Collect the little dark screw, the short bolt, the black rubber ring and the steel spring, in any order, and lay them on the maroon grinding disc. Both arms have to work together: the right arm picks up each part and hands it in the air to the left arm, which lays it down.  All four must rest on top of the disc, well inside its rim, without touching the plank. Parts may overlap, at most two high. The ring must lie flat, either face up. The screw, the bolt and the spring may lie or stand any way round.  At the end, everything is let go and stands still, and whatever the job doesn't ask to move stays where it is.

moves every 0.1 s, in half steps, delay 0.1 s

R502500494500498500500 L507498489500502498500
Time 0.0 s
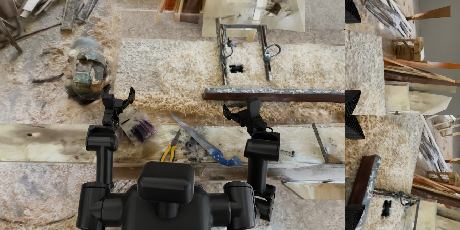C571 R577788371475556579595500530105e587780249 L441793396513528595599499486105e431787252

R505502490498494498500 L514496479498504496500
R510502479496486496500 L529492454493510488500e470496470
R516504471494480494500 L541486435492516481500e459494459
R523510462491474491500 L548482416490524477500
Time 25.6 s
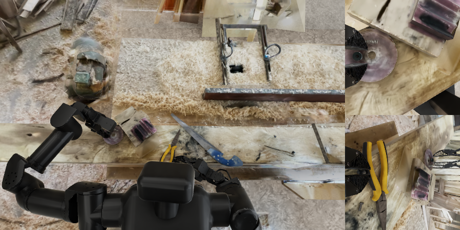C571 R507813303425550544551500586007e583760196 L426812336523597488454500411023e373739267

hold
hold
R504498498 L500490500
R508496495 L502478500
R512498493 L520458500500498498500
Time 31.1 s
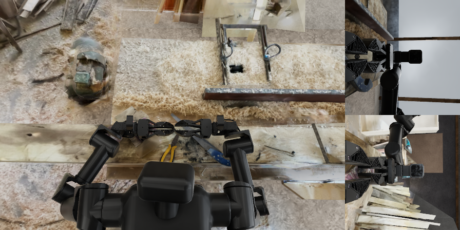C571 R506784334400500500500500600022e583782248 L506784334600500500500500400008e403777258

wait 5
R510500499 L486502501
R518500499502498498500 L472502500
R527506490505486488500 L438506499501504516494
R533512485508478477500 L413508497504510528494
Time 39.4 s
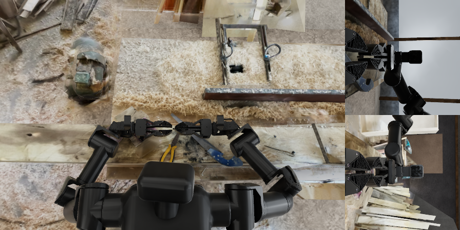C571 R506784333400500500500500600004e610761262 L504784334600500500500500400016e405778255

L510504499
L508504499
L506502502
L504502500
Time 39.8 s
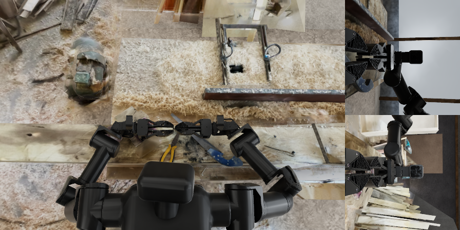C571 R506784333400500500500500600004e610761262 L506784334600500500500500400016e406779256

L502504500500500500484
L502504500500500500484
L502502498498500500491
L502502498498500500495
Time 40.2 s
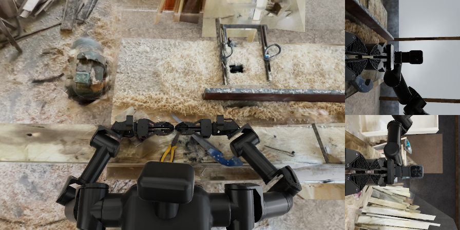C571 R506784333400500500500500600004e610761262 L506784334600500500500500400006e407779256

L500502498500500500495
L500502498500500500495
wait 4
R500500500500500500514
R500500500500500500512
R500500500500500500509
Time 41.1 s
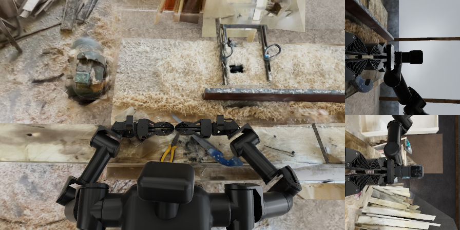C571 R506784333400500500500500600008e610761262 L506785334600500500500500400006e407779256

hold
hold
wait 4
R504500500 L486500501
R506500502 L474500502502502500495
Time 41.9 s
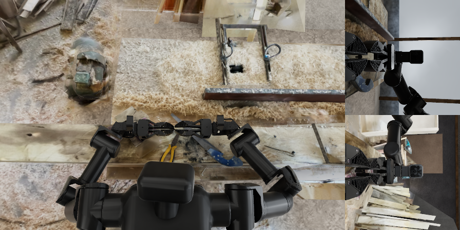C571 R506784333400500500500500600014e610761262 L506785334600500500500500400006e406779256

R516500501 L450502500516516499495
R526500504 L430504499528528498495
R537502505 L404508509540530505495
R542502505 L390512508549530510495
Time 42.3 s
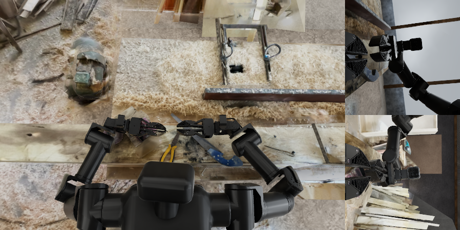C571 R509783334400499499499500600014e611760262 L494785332599501484484515402006e404777260

R544502505 L381516511548522524495
R542502505 L379520511545512535495
R542502505500502498540 L378522509536502547495
R544502505500502498540 L386526505527494558495e392410480
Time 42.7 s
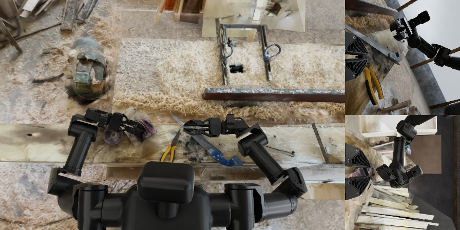C571 R517782334400499499499500600019e613757261 L470790333592529474464539415006e396769267

R544502505500500498535 L398526500515488567495e389392470
R542500505500500498517 L407534491506486574495
R543500507500502500508 L423534490498484572495
R542502505 L431534491490484573495
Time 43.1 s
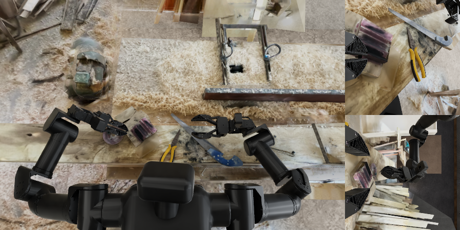C571 R525781335400499499499500600057e615755260 L448797334568572487456526414006e378751263

R538504503 L453536494488488559495
R532502504 L470534496490490547495
R522502502 L486532497494494525495
R516502501 L502526498e499492508
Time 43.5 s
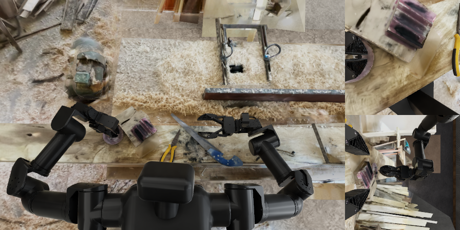C571 R532781336400499500500500600059e616754259 L437805333535593485460501409006e375745265

R510502501 L500518498e494488502
R506504502 L496506498
R504504500
hold
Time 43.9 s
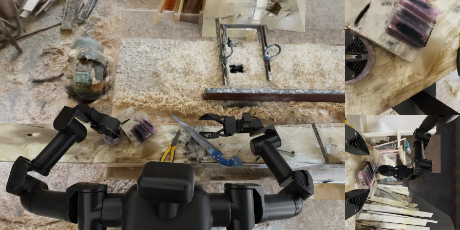C571 R533781336400499500500500600059e616753259 L437808333534593485460500409006e375744266

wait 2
L502506500
L500510500
L500514500
L502516498
L502516496
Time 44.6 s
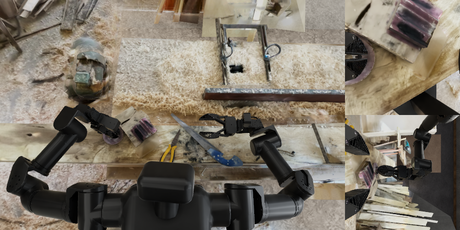C571 R533781336400500500500500600059e616753259 L437809333534593486460501409006e375744266

L502514498
L502510498e498492504
L502506498e496490504
L498502500500500500514
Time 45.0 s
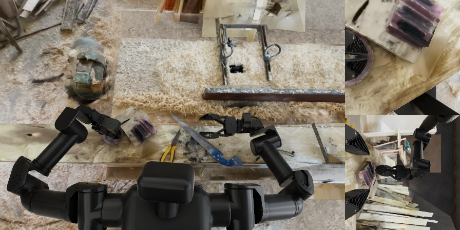C571 R533781336400500500500500600059e616753259 L437812333534593485460500409006e375744266

L500502500500500500510
L500502498498500500507
hold
hold
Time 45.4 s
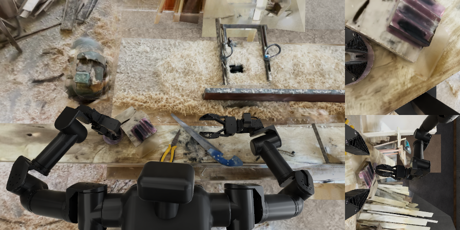C571 R533781336400500500500500600059e616753259 L437812333534593485459500409014e375744266

hold
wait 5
L498486500
L498474500
L487446507500498496500
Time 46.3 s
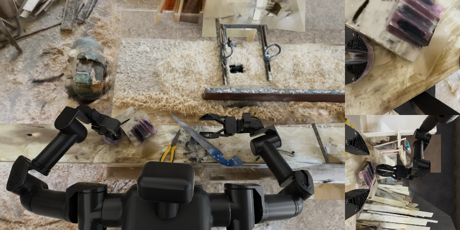C571 R533781336400500500500500600059e616753259 L437811332534592484460499409014e375743266

L477424512499496490500
L460426521497492482540
L448438522492488477540
L451462518495490484536
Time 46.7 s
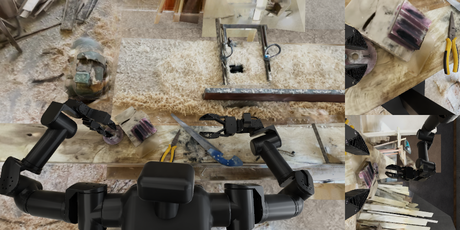C571 R533781336400500500500500600059e616753259 L432797334545588482463500407033e372738265

L465480513498496494518e492478501
L484492503498498498507e496484502
L492498505
hold
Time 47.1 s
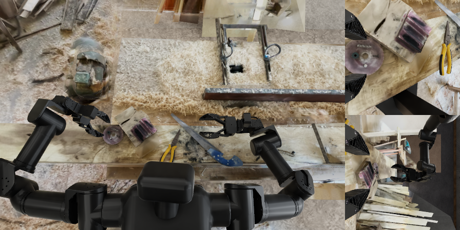C571 R533781336400500500500500600059e616753259 L426793336550585482466500406059e371734265

hold
hold
hold
hold
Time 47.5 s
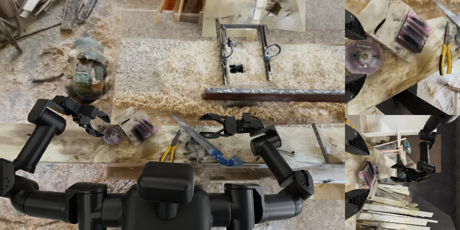C571 R533781336400500500500500600059e616753259 L426793336550585482466500406059e371734265

hold
hold
hold
hold
